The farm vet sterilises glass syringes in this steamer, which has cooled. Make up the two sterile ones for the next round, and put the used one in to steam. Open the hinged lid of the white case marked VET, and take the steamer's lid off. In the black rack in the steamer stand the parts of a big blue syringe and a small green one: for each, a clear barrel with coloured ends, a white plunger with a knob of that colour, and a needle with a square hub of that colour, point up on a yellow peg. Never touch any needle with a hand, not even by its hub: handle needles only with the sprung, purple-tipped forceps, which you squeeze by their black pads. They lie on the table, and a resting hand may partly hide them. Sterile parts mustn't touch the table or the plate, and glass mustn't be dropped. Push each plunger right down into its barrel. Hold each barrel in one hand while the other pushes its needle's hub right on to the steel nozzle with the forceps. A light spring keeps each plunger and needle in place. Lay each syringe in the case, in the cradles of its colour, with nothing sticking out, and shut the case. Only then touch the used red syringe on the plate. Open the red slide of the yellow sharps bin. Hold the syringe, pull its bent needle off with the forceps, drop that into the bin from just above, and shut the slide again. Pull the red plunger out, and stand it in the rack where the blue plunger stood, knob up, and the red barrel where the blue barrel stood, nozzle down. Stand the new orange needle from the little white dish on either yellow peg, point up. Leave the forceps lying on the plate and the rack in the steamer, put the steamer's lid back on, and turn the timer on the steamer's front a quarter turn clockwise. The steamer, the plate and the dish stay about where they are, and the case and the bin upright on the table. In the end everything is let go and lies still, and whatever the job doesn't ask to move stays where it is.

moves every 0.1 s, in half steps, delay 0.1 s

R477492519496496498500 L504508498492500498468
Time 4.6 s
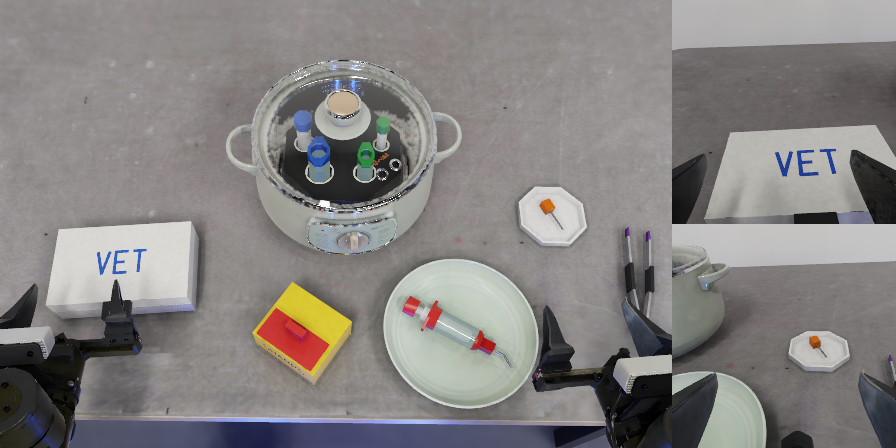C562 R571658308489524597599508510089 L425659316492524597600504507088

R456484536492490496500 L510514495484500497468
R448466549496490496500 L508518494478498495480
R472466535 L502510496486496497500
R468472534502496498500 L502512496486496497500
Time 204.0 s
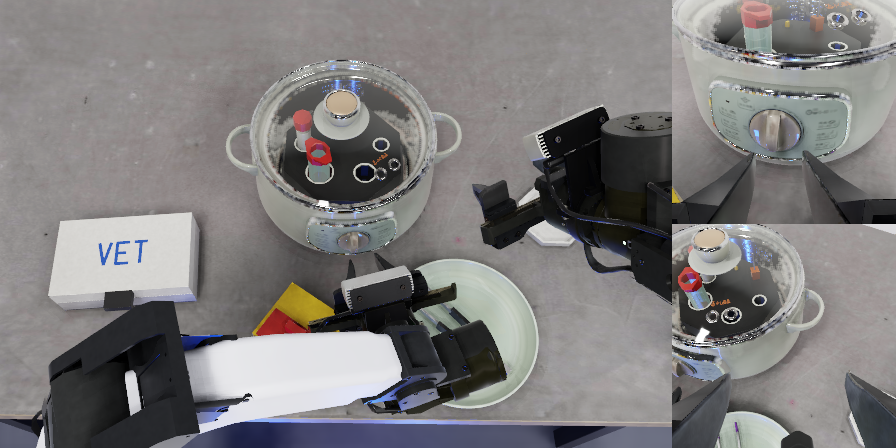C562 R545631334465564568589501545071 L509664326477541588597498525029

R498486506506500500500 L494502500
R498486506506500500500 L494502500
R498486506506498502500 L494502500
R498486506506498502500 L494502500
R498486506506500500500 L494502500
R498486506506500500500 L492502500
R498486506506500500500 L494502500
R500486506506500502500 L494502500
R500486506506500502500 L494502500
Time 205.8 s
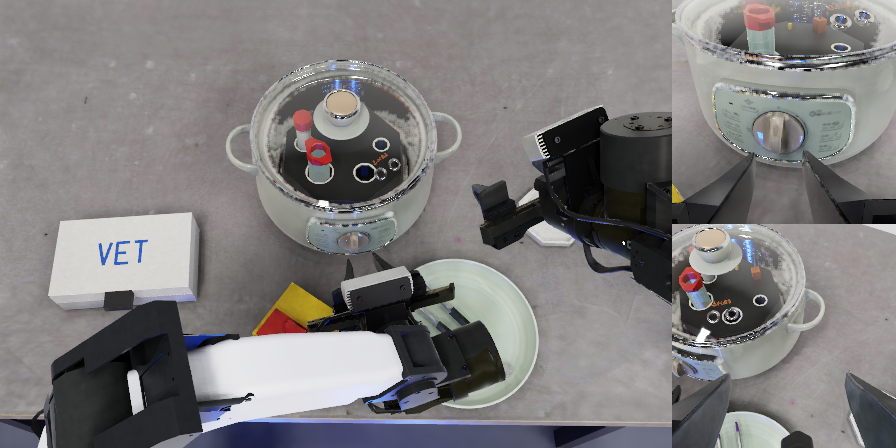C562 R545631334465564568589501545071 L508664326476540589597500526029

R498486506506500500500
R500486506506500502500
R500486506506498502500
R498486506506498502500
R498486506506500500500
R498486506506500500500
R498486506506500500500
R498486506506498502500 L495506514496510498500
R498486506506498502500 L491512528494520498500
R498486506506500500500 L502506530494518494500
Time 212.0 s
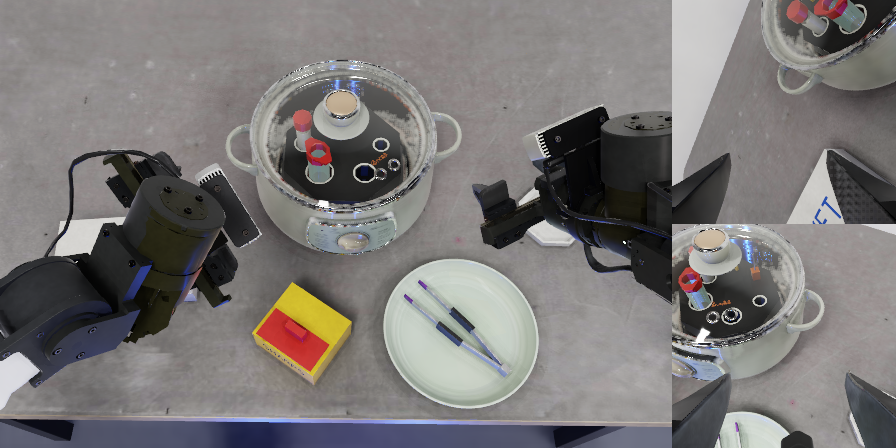C562 R545631334465564568589501545071 L464630329501558581544573448059

R498486506506498502500 L502494500
R498486506506500500500 L502494500
R498486506506500500500 L502494500
R500488506506500500500 L502494500
R498486506506498500500 L502494500
R498486506506498502500 L502494500
R498486506506500502500 L502496500
R498486506506500500500 L502496500
R498486506506500500500
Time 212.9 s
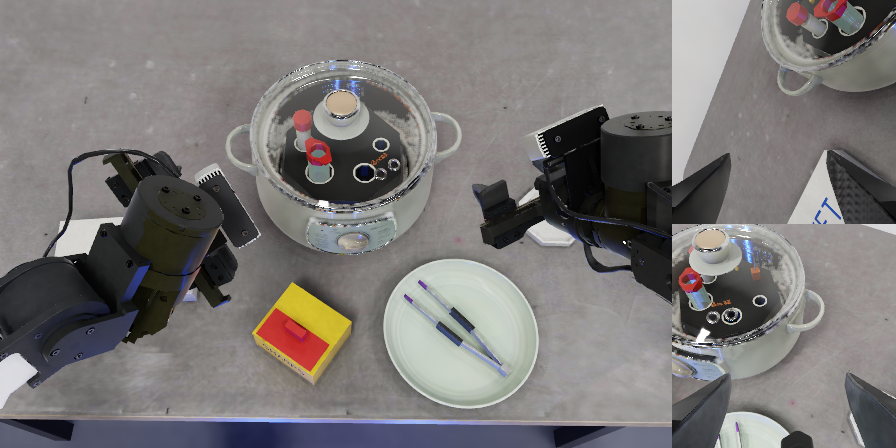C562 R545631334465564568589501545071 L464630329502558581544573447059

R500488506506500500500
R498488506506498502500
R498486506506498502500
R498486506506500500500
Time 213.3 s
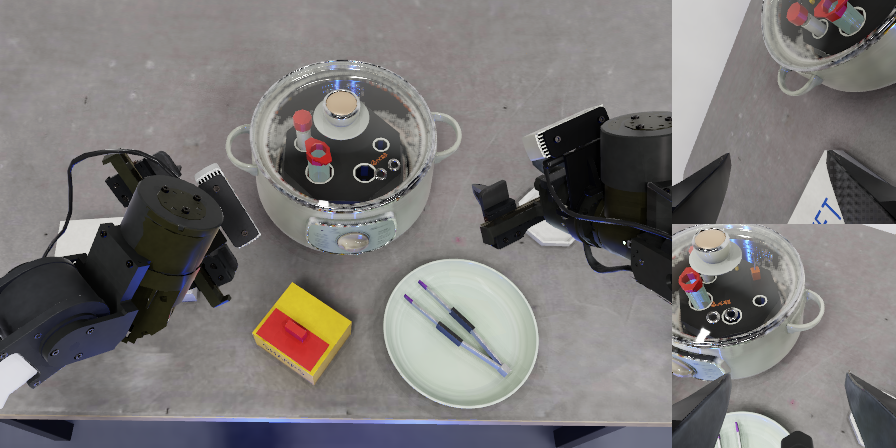C562 R545631334465564568589501545071 L464630329502558581544573447059

R498486506506500500500
R500486506506500500500
R498486506506500502500
R498486506506498502500
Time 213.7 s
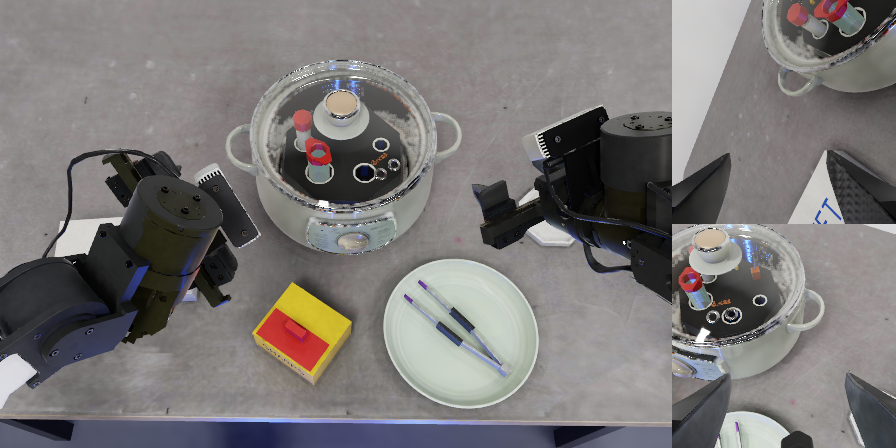C562 R545631334465564568589501545071 L464630329502558582545573448059

R498486506506500500500
R498486506506498500500
R500486506506500500500
R498486506506500500500
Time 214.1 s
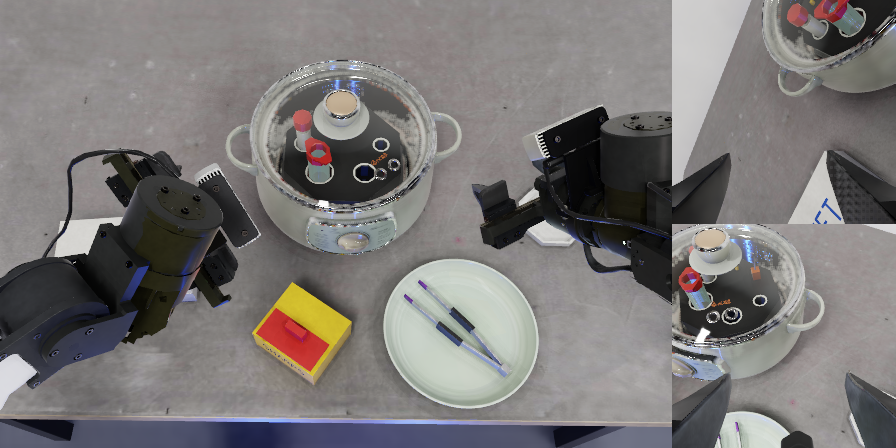C562 R545631334465564568589501545071 L464630329502558582545573448059

R498486506506500500500
R500486506506500502500
R498486506506498502500
R498486506506498500500
R498486506506500500500
R498486506506500500500
R500486506506500500500
R500486506506500502500
done
